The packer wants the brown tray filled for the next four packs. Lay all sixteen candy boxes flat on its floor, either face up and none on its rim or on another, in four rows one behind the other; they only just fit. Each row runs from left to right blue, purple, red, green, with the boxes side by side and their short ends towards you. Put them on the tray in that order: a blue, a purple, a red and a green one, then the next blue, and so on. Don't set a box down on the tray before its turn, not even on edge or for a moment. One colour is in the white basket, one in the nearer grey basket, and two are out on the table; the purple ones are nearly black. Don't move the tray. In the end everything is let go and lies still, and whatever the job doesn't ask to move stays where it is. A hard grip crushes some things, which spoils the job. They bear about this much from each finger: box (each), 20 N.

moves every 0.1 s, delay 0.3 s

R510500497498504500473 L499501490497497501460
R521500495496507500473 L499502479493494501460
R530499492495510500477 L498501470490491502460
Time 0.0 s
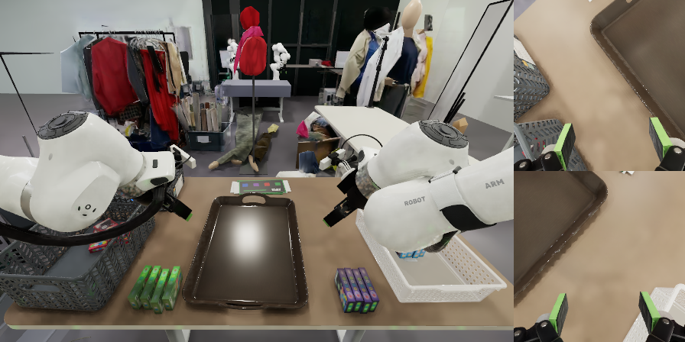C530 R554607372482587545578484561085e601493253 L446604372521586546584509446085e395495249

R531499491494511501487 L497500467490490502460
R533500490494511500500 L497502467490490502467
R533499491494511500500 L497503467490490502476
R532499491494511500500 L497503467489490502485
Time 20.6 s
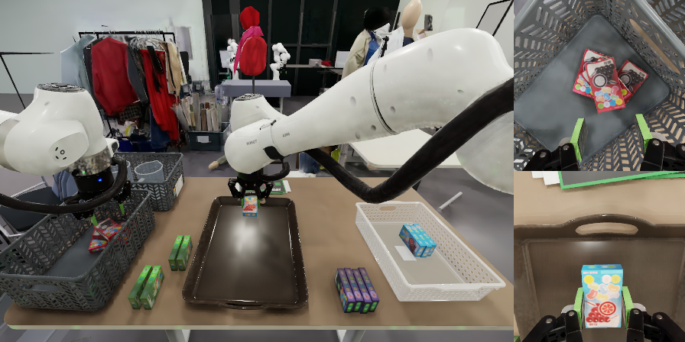C530 R493619397500600508600500498045e571520305 L398607368487598511565500576058e402495252

R492501504
R492500504
R490501504500501500500
R492501503
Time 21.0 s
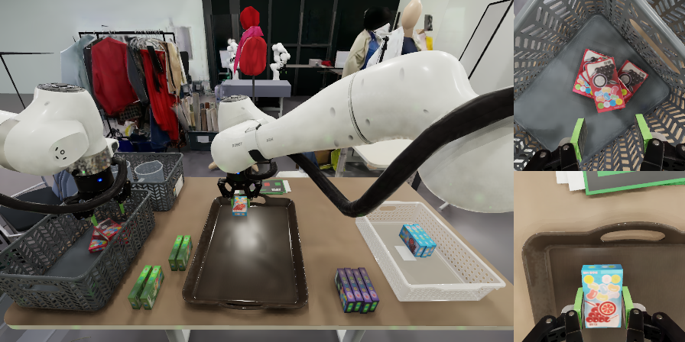C530 R486620399500600507600500497045e566527308 L398607368487598511565500576058e402495252

R494500503
R494500503
R494501503
R494501503
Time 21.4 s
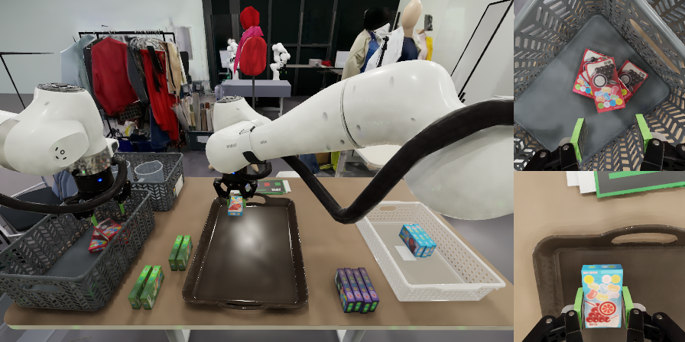C530 R483621400500600507600500497045e564530309 L398607368487598511565500576058e402495252

R497500503
R500499502
R502499501
hold
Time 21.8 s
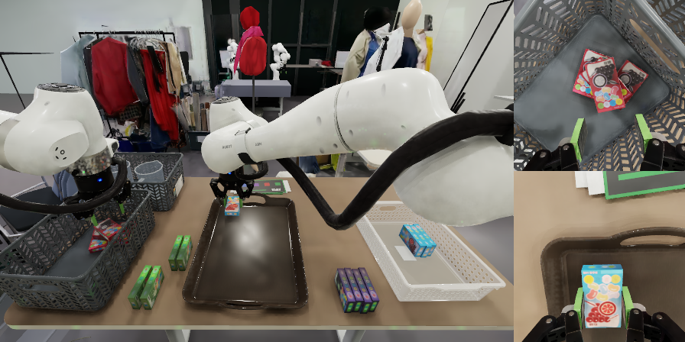C530 R480622400500600507600500497045e562532310 L398607368487598511565500576058e402495252

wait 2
R496505500501501499500
R490511501
R489515501500501500500
R494514503
R500511502
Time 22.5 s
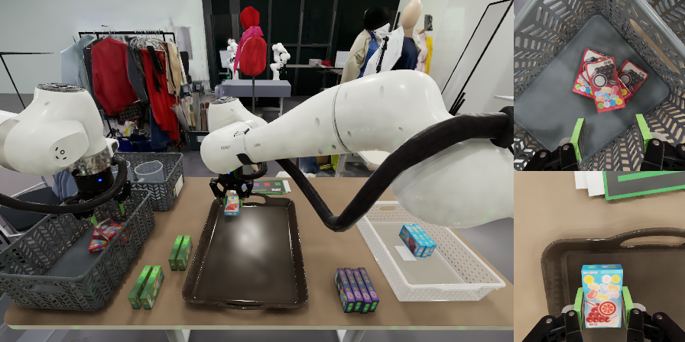C530 R479623400501600508600499496045e561534311 L398607368487598511565500576058e402495252

R499510501
R499507502
R499503505
R499500504501500500507
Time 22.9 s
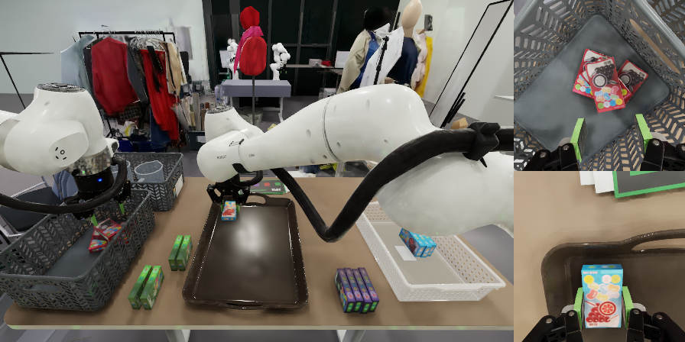C530 R477628401501600508600499495045e559538312 L398607368487598511565500576058e402495252

R499501502500500500507
R499501501500500500505
R500500501
R503490498500500500506
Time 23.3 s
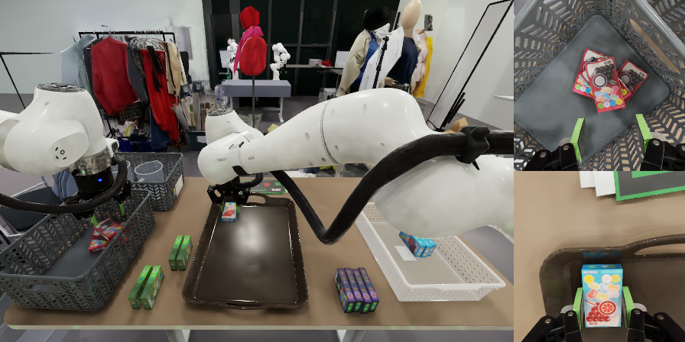C530 R477629402501600508600500495049e559539312 L398607368487598511565500576058e402495252

R505481495500500500506
R514480485500500500505
R521487478
R525495475
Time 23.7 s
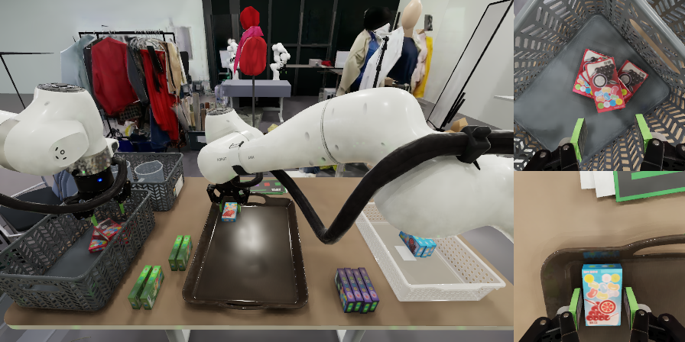C530 R478627402501600508600500495056e559537311 L398607368487598511565500576058e402495252

R524494475
R524494475
R524495475
R524496476500499501500
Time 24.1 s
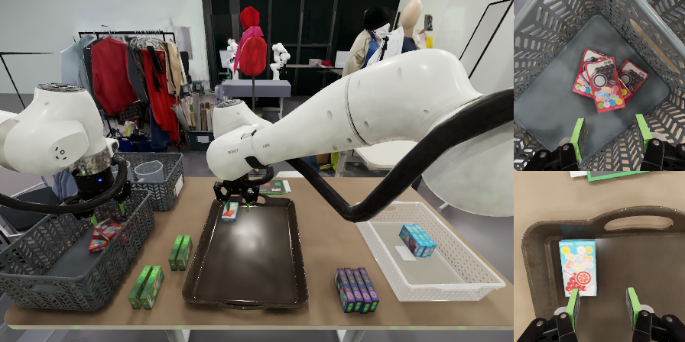C530 R486622394501600508600499495058e566524305 L398607368487598511565500576058e402495252

R523496475
R523496475
R524496475
R524497476
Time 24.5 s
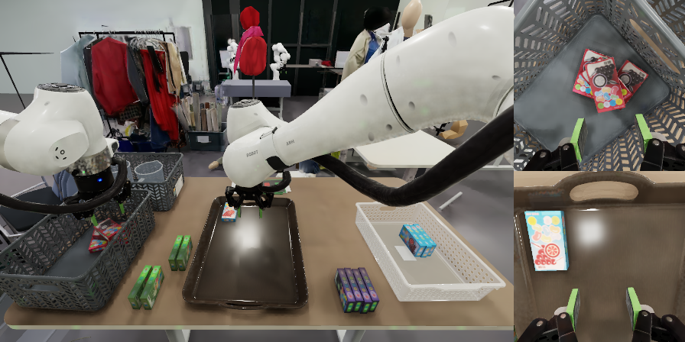C530 R496619384501600508600499496058e573512297 L398607368487598511565500576058e402495252

R524497476
R523496475
R523496475
R523496476500499501500
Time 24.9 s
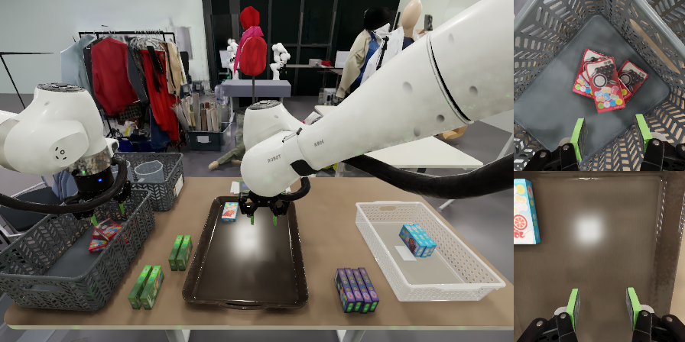C530 R506618374501600508600499496058e579504288 L398607368487598511565500576058e402495252

R524496476
R524496476
R523496475
R523496476
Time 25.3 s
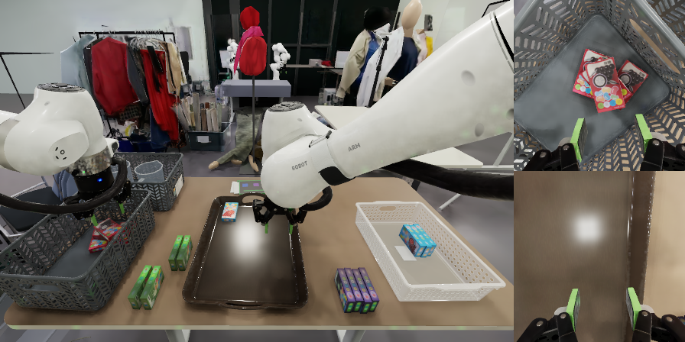C530 R516616364501600508600499497058e585498277 L398607368487598511565500576058e402495252

R524496476500499500500
R524496476
R523496476
R524496476
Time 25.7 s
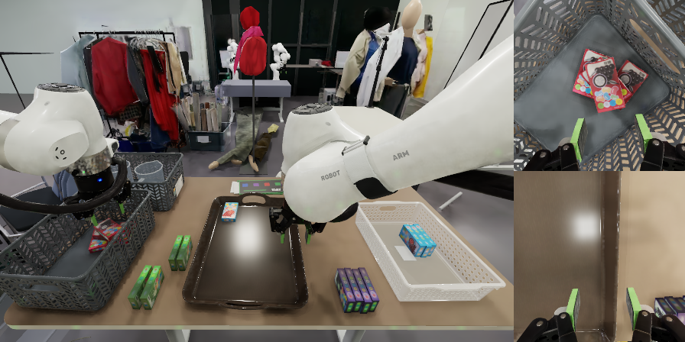C530 R526614354501600508600499497058e591495265 L398607368487598511565500576058e402495252

R524496476
R524496475
R523496475500499501500
R523495476
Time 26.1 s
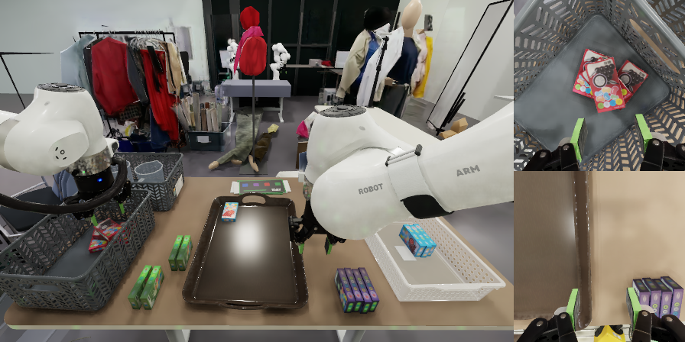C530 R536612344501600508600499497058e597493253 L398607368487598511565500576058e402495252

R523496476
R514498485
R512498487
R512498487
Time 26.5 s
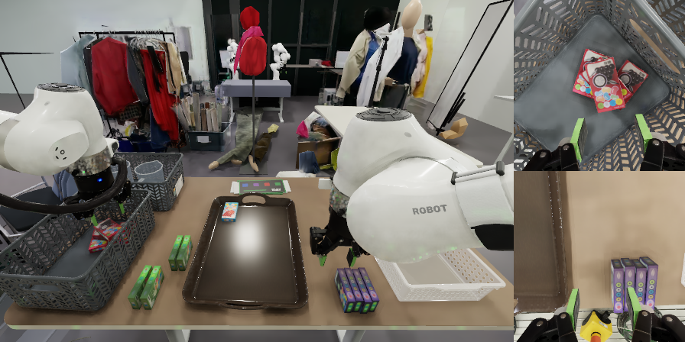C530 R546611334501600508600500498058e604494239 L398607368487598511565500576058e402495252

R515497484
R508498490
R505500493
R506500494
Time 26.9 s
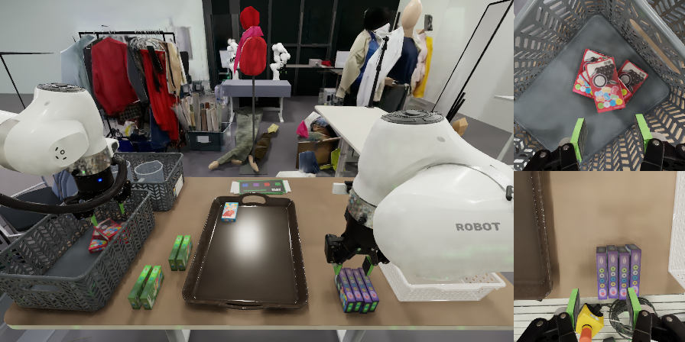C530 R552610329501600508600500498058e609496231 L398607368487598511565500576058e402495252

R508499492
R506499493500499500500
R504500494
R504500495
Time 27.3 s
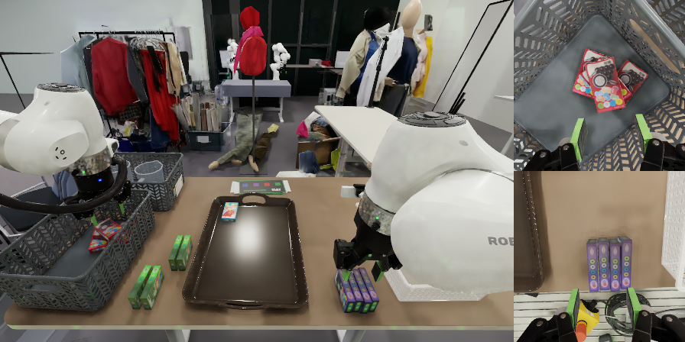C530 R555609325501600508600500498058e612498226 L398607368487598511565500576058e402495252

R505499494
R505499494
R502499496
R500500499
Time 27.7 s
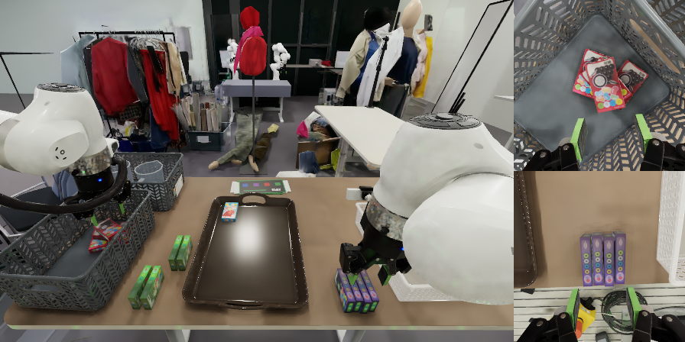C530 R557609323501600508600499499058e614500223 L398607368487598511565500576058e402495252

hold
hold
R500507508502499497500
R501515516505498493500
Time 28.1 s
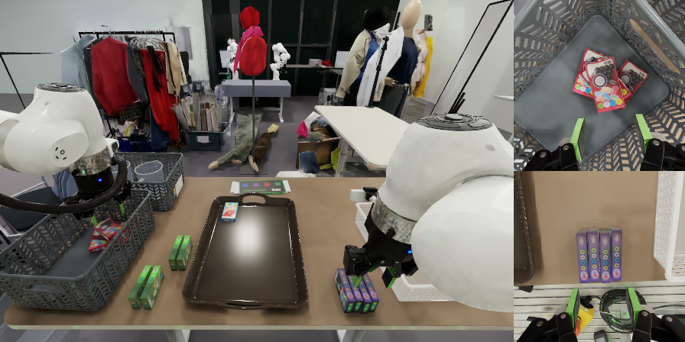C530 R558609322501600508600499499058e615500221 L398607368487598511565500576058e402495252

R502522522506499490500
R502523521506500490500
R501517514504500494500
R500514506502500498500
R501507502
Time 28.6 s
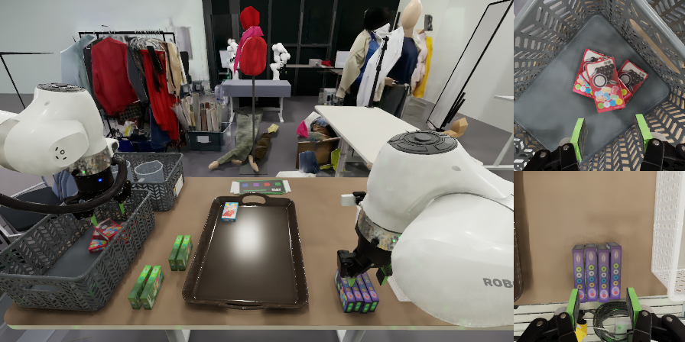C530 R559615328510598514599489500058e608497227 L398607368487598511565500576058e402495252

R501504501
R499502501
R498502501
R490502501
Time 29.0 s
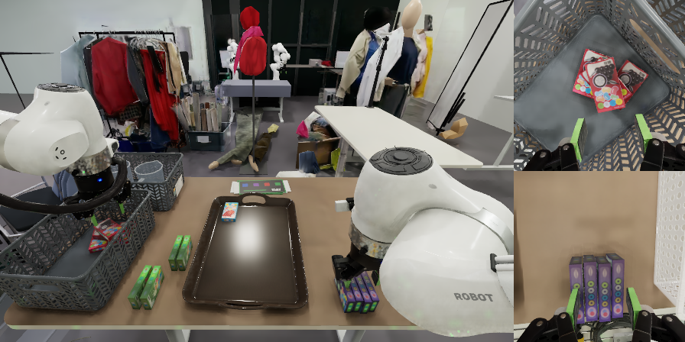C530 R559620330514598516599486500058e603495232 L398607368487598511565500576058e402495252

R482502501
R476500501
R476498500
R485496501
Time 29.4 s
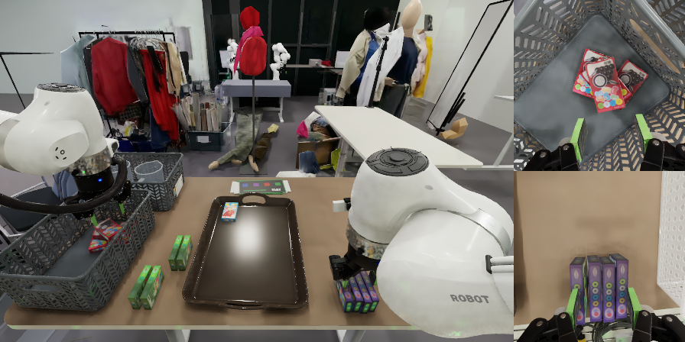C530 R557620330514598517599486500058e603495234 L398607368487598511565500576058e402495252

R489495495500500503500
R491495492500500506500
R492495492500499505500
R495496493500500504500
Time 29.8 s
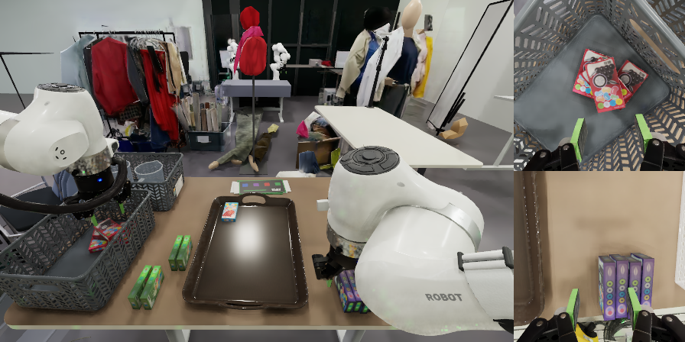C530 R549620330513598517599487500058e600494237 L398607368487598511565500576058e402495252

R494497495500500504500
R494496494500500504500
R495497494500500503500
R495497496500500503500
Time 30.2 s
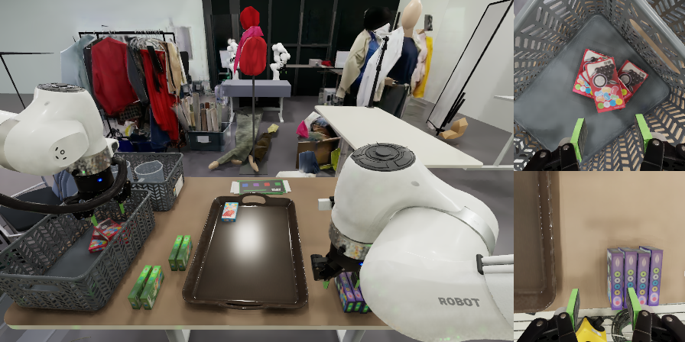C530 R545618327507598517600493500058e603495234 L398607368487598511565500576058e402495252

R494497496500500503500
R495497496500500503500
R498499497
hold
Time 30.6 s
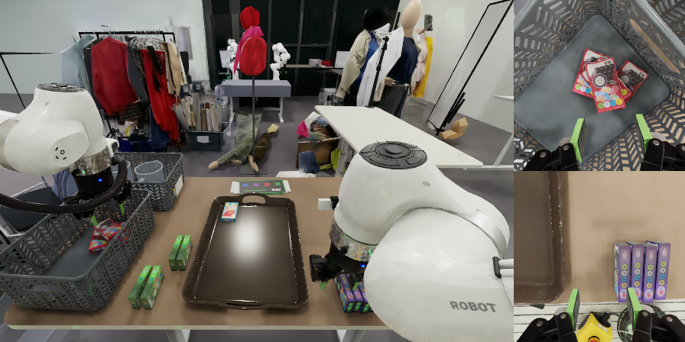C530 R543616325502599517600498500058e605496232 L398607368487598511565500576058e402495252

hold
hold
hold
R509500504500499498500
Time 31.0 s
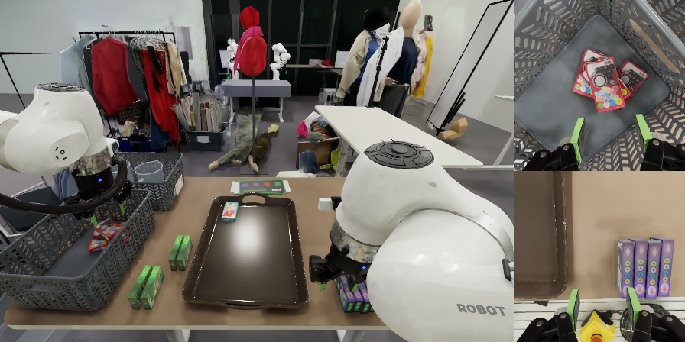C530 R542616325501599516600499500058e606496231 L398607368487598511565500576058e402495252

R519500507500500496500
R528500510501500494500
R527500509501500494500
R519501506500500495500
R515502506500500496500
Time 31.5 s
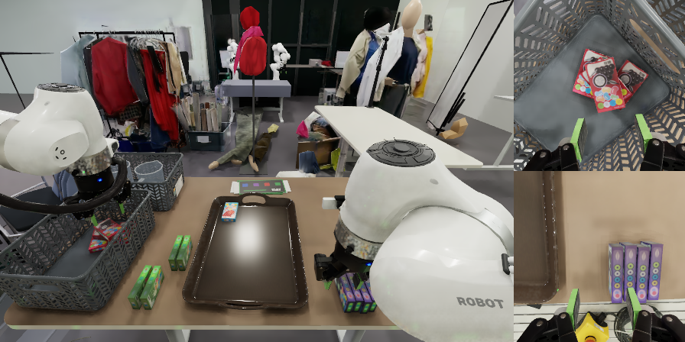C530 R547616326504599517600496500058e606496231 L398607368487598511565500576058e402495252

R513502506500500496500
R514503505500500496500
R511503504500500496500
R506502503
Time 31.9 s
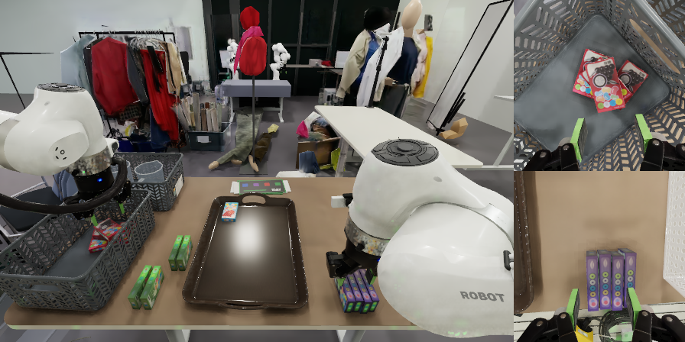C530 R555617329510598517599490500058e605496230 L398607368487598511565500576058e402495252

R504504502
R502506502
R502508502
R502506502
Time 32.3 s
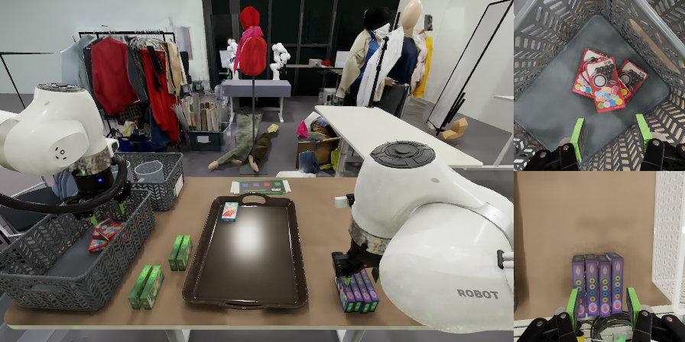C530 R559618330514598517599486500058e604496231 L398607368487598511565500576058e402495252

R501503501
R501502501
R500503501
R500503501
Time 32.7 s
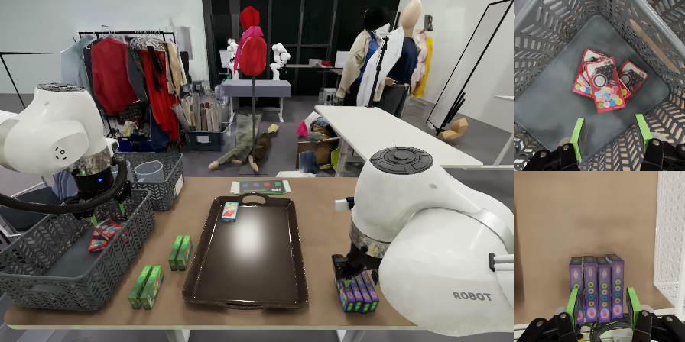C530 R559620330513598517599486500058e603496232 L398607368487598511565500576058e402495252

R500502501
R501502501
R501502501
R501502501
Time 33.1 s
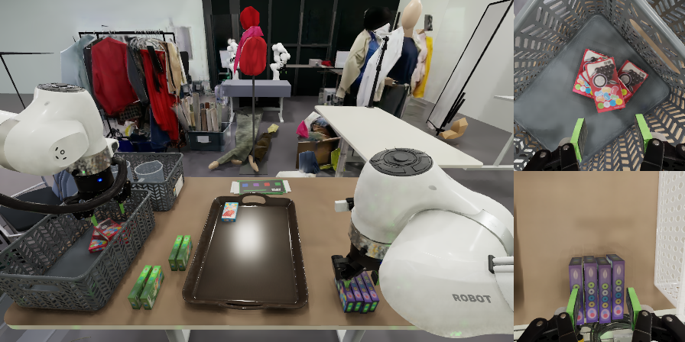C530 R559620330514598517599486500058e602495233 L398607368487598511565500576058e402495252

R501502501
R501502501
R501502501
R501502501
R501502501
R501502501
R501502501
R501502501
R501502501
R499502501
R497502501
R488502501
R481503500
R476501500
R477498499
R487496500
R491494495500500503500
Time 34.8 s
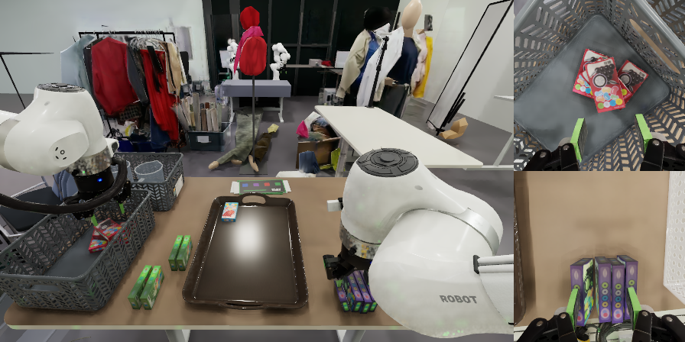C530 R552621330514598517599486500058e601495235 L398607368487598511565500576058e402495252

R492495492500500506500
R492494491500500505500
R494496492500500504500
R494496495500500504500
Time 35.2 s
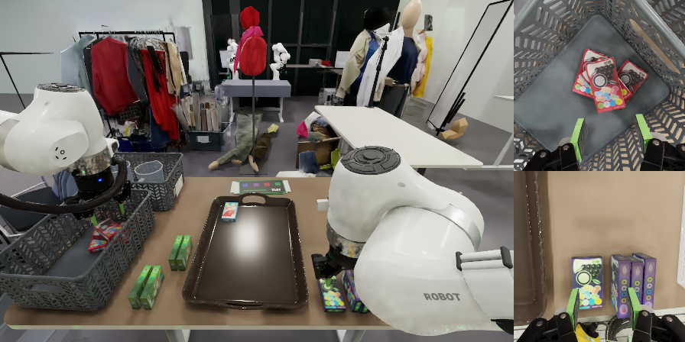C530 R548619330511598517599489500058e600494237 L398607368487598511565500576058e402495252

R494496495500500504500
R496496494500500503500
R495497494499500503500
R495496495500500503500
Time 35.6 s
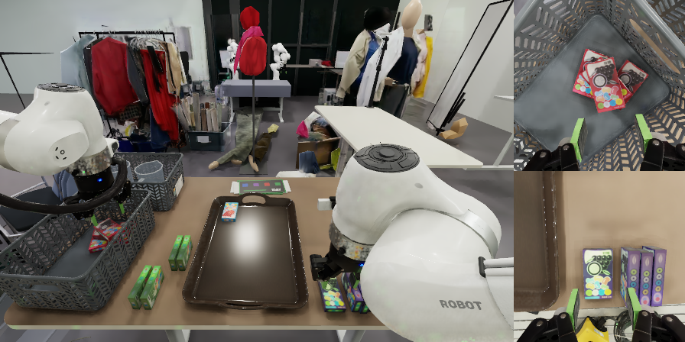C530 R545618327505598518600495500058e603495233 L398607368487598511565500576058e402495252

R495496496500500503500
R498498497
hold
hold
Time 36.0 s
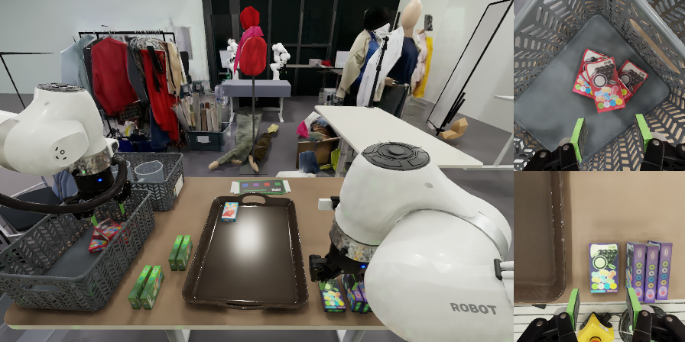C530 R543616325501598517600499500058e605496232 L398607368487598511565500576058e402495252

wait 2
R501504507500500500493
R503508514500500500493
R504517516
R502521513
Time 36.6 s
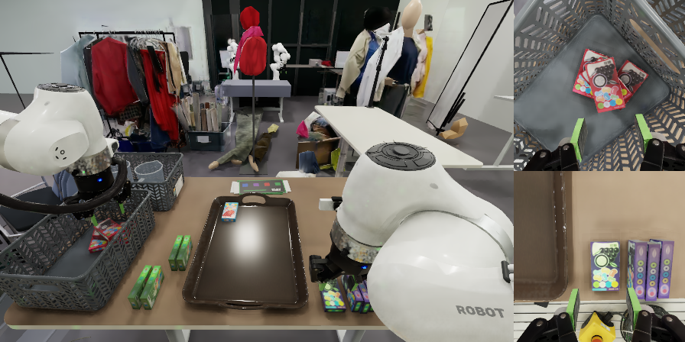C530 R543616325500598517600500500057e606496232 L398607368487598511565500576058e402495252

R500522506
R500520503
R500516501
R500512501
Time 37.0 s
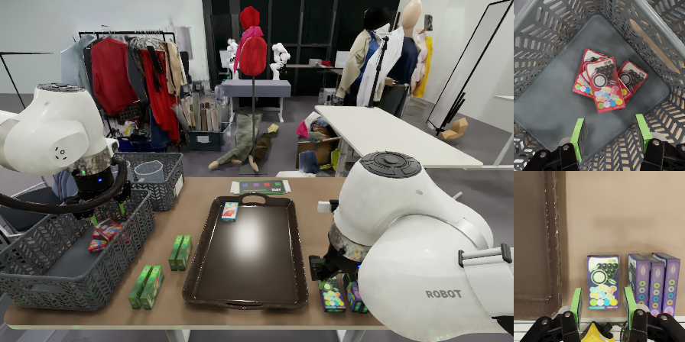C530 R544623330500599517600500500051e601494239 L398607368487598511565500576058e402495252

R499507501
R497504500
R496502500500500500494
R496502501500500500494
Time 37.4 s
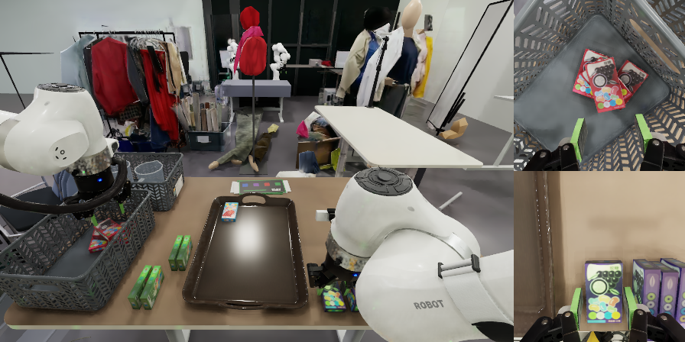C530 R544629330500599517600500500051e598493245 L398607368487598511565500576058e402495252

R498502501500500500495
R499501501
R498490502
R497480504
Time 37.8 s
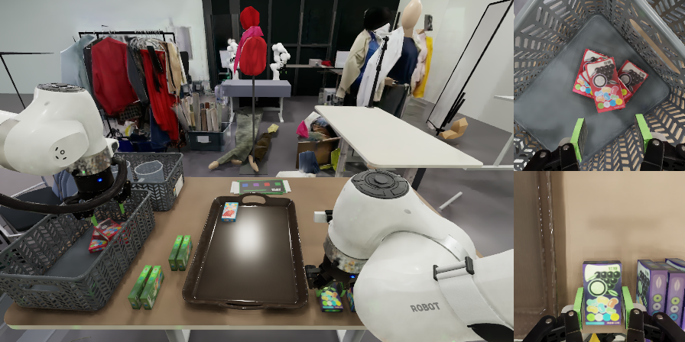C530 R542630330500599517600500500045e597493246 L398607368487598511565500576058e402495252

R492470511500501501500
R487468517499501502500
R483476523499500503500
R482483523
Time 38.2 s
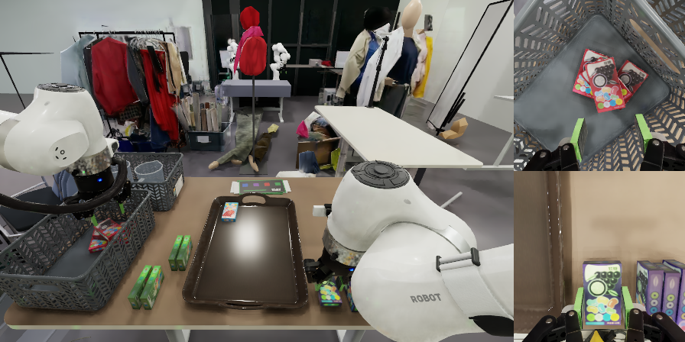C530 R541624332499598518600501500045e598493244 L398607368487598511565500576058e402495252

R481491524499501502500
R482493525500501502500
R482497527
R481500526500500501500
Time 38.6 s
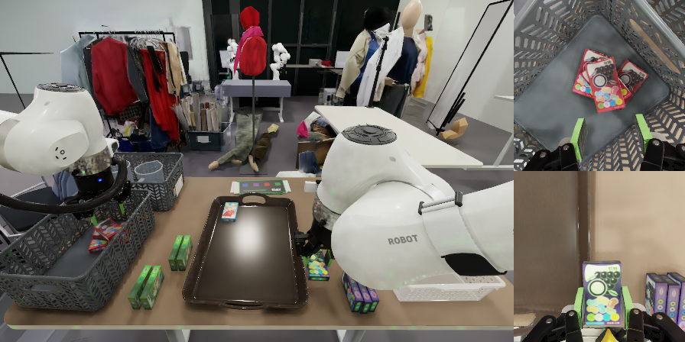C530 R534615341495598517600505499045e598493246 L398607368487598511565500576058e402495252

R480503528
R480503528500501502500
R480504527
R480504527500500502500
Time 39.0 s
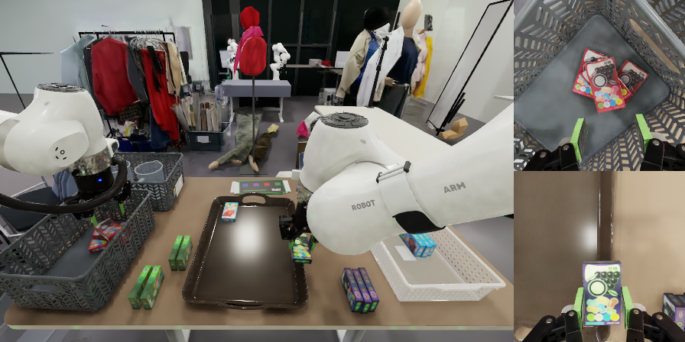C530 R526614351493598517600508498045e594493257 L398607368487598511565500576058e402495252

R480504527
R480504528500500502500
R480503527500501502500
R481503527
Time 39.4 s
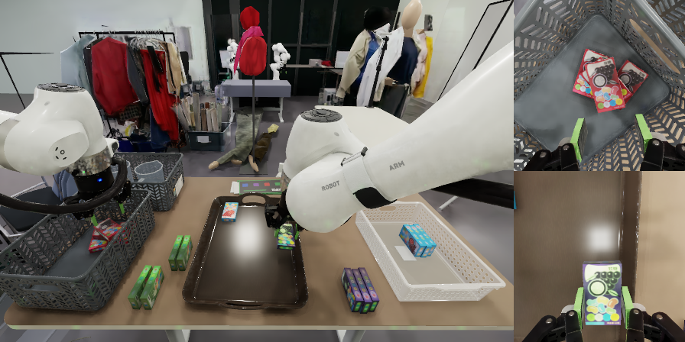C530 R518615362490598517599510498045e589496269 L398607368487598511565500576058e402495252

R481504527500501502500
R480504527
R480503527500500502500
R480503527
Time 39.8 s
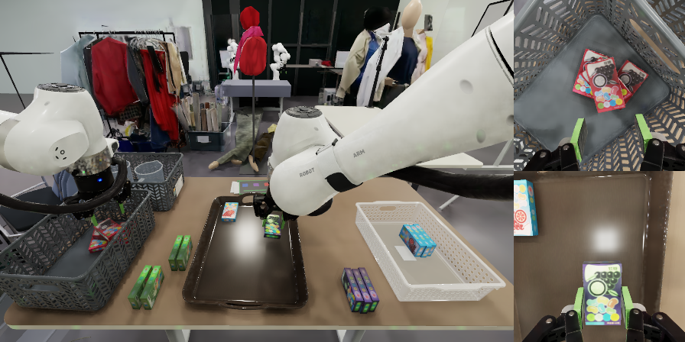C530 R510616373487598517599514497045e585500281 L398607368487598511565500576058e402495252

R481503527500501501500
R480503527500501502500
R482503525
R485503521
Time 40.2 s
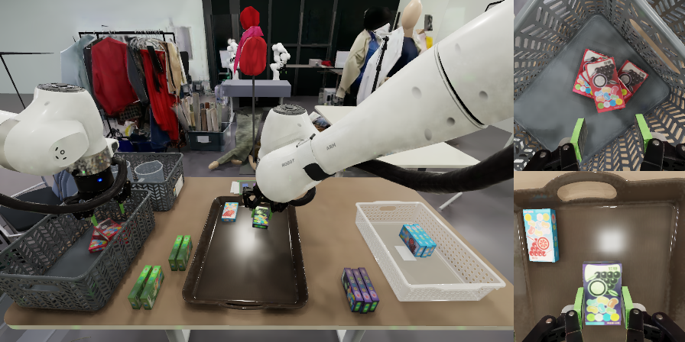C530 R502618384484597518599517497045e582505291 L398607368487598511565500576058e402495252

R488502517500500501500
R493501509
R496501507
R494500508
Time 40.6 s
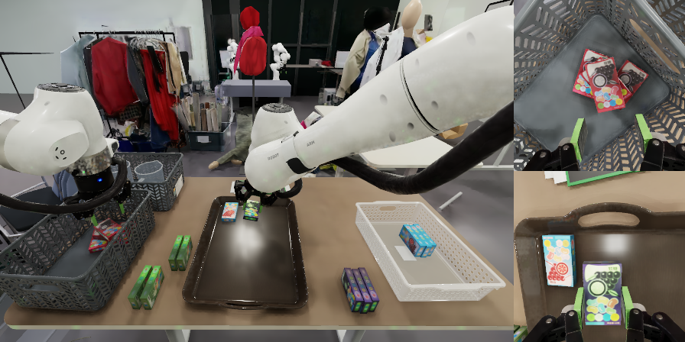C530 R495619393482597518598519496045e578511298 L398607368487598511565500576058e402495252

R492501510
R494502508
R496501507
R496500506500501501500
